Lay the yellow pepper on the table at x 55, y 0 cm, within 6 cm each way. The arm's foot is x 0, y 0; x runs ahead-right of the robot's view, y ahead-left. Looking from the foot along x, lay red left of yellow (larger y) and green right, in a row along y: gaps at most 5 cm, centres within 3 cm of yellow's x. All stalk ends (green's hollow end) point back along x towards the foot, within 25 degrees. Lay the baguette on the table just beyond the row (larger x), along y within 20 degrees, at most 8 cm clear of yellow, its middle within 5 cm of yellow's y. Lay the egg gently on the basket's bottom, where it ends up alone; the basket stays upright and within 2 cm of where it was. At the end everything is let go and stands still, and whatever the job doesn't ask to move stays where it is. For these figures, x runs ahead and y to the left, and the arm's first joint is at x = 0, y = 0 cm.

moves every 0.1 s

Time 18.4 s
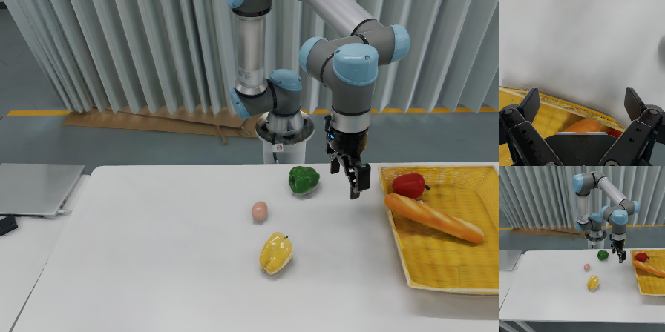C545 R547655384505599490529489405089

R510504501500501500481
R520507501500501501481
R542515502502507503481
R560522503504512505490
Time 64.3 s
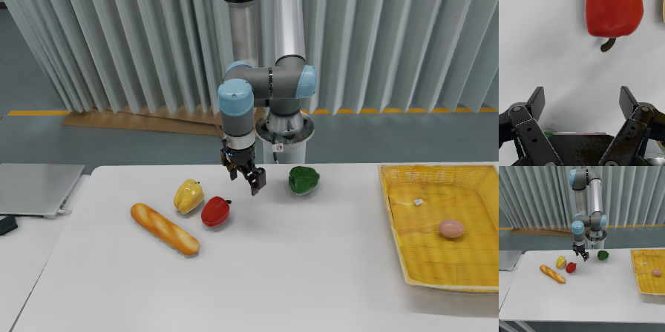C545 R491683413500600501568501427080

R602493545499536500500
R602496545499536500500
R592499542500531500500
R583501538500526500500
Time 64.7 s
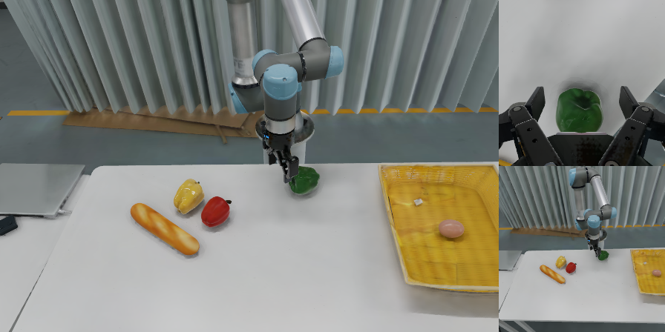C545 R515681423500600500544500410080

R566503531500518500500
R553504525500512500500
R539506518500507500500
R528507513500504500500
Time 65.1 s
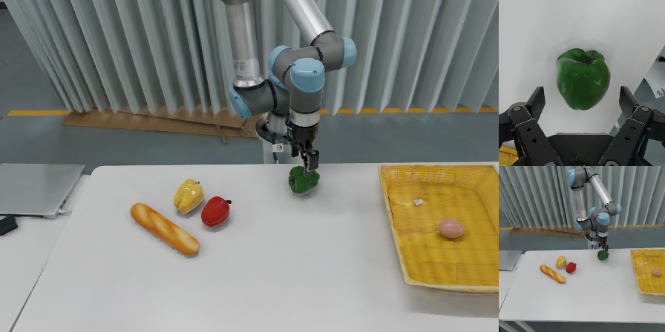C545 R529682430500600500533501406080

R518506509
R510504505
R505502503
R502501502
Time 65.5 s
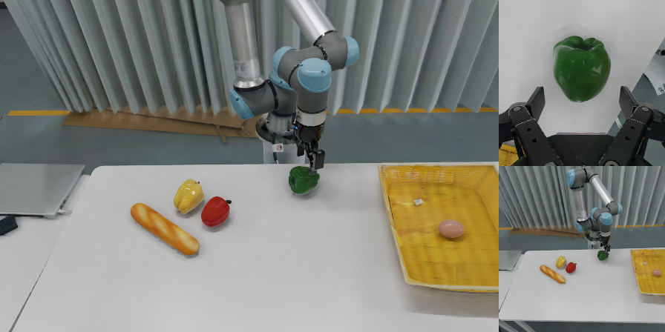C545 R532683431500600501532501405080

hold
hold
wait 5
R500510499500500500509
R500520499500500500509
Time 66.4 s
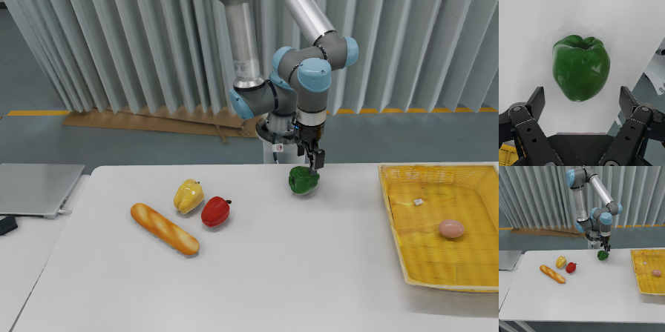C545 R532684432500600500532500405080

R500531499500500500509
R500538500500500500509
R500539500
R500537500
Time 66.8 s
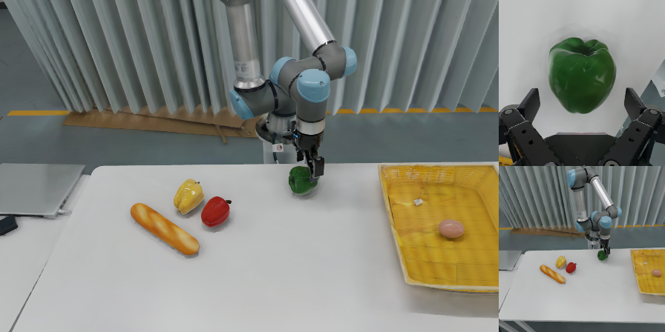C545 R533692431500600500532500405089

R500532500
R500527500
R499522501
R499518501
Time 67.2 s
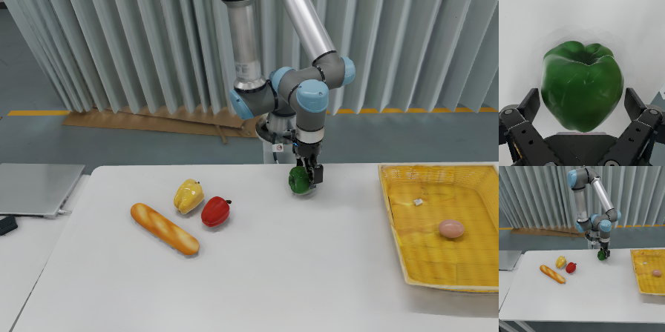C545 R533698431500600500532500405089

R499513501
R500508500
R500505500
R500503500
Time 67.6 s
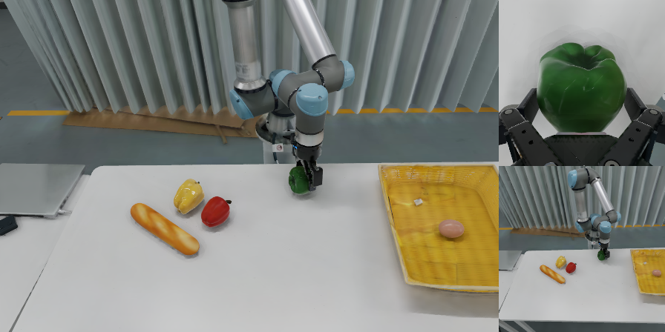C545 R533701431500600500532500405089

R500502500
hold
hold
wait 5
R500499500500500500460
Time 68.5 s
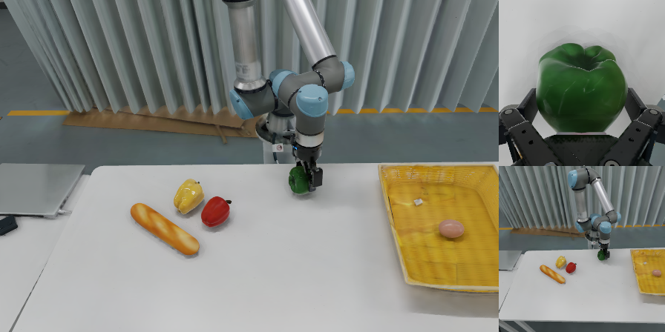C545 R533701432500600500532500405089

R500499500500500500460
R500499500500500500460
hold
R500499500500500500460
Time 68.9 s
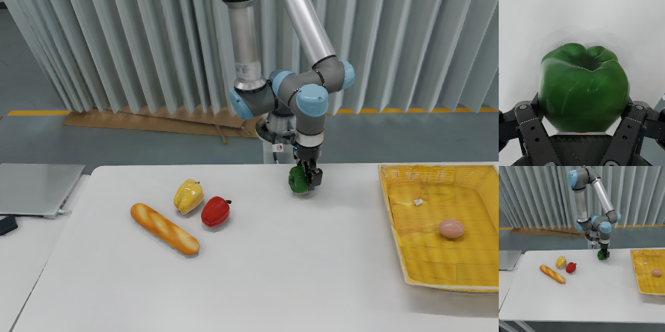C545 R533701431500600500532500405073

R500499500500500500460
R500490500500500500460
R500480500500500500460
R492461500500502500490
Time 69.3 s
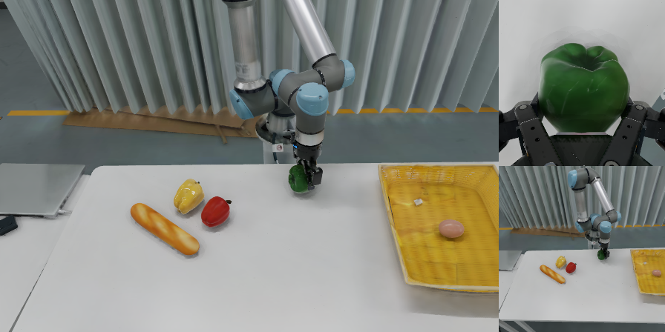C545 R532699432500600500532500405073

R484447500500504500490
R463442501500516500490
R445442501500526500490
R431452502500540500490
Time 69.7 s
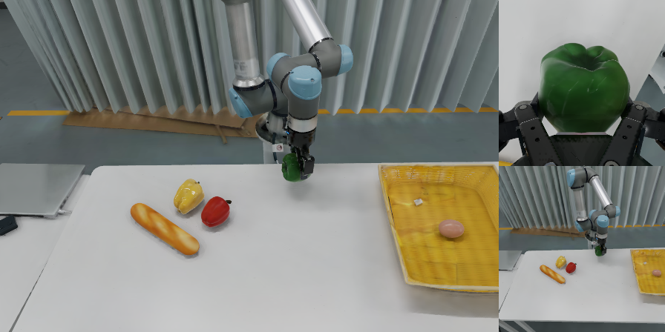C545 R525686432500600501521501402073

R423462502500550500490
R419474502499557500490
R417482502499562500490
R415489503499564500490
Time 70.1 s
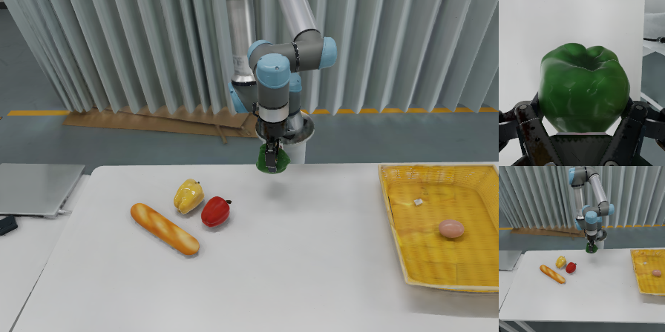C545 R506679432500600500476500403073

R415494503500565500490
R414497503500565500490
R414499503500565500490
R414500502500565500490
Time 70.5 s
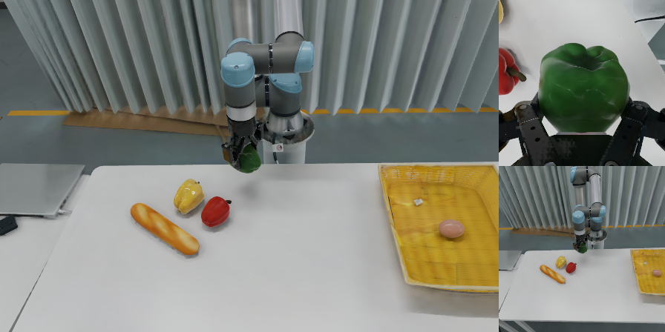C545 R486678432500600500429500429073

R414500502500565500490
R415500502500565500490
R415501502500565500490
R415501502500565500490
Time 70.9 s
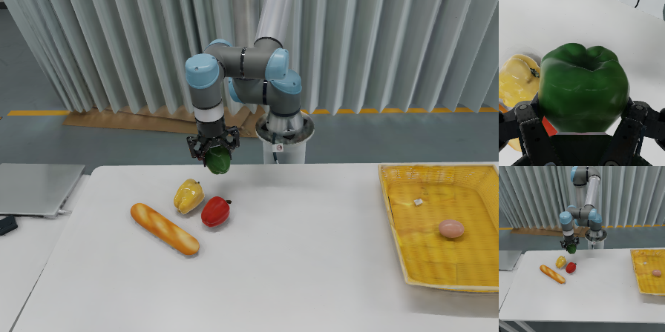C545 R465678433500600500403500476073

R414502502500565500490
R412505502500564500490
R409508502500562500490
R410515502500552500490
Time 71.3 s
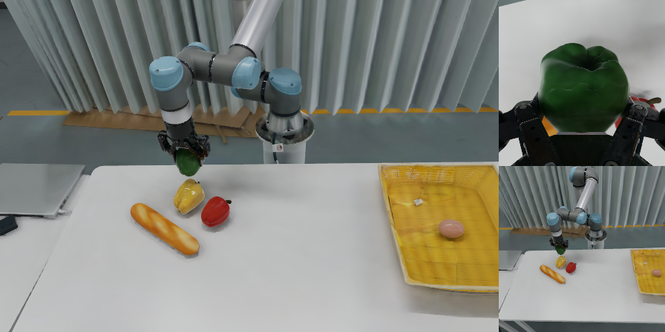C545 R447678433500600500403500523073

R411521503500543500490
R429531502500529500490
R446538502500518500490
R466540501500510500490
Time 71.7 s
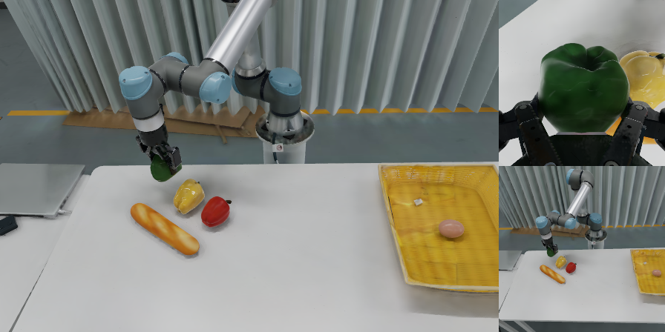C545 R427685433500600500416500555073

R481540501500505500490
R490534500
R495529501
R498521501
